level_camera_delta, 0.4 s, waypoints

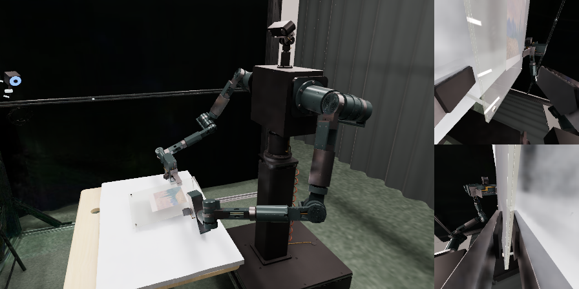R -189 658 1258, 48 26 -84, 0 95 30, 10. L -108 660 1057, -31 29 91, -22 -95 23, 80. Base. Camera 738, 0 34 94, 100 0 0

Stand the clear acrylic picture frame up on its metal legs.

R503501500500499500490 L497500506500500500494 B500500499
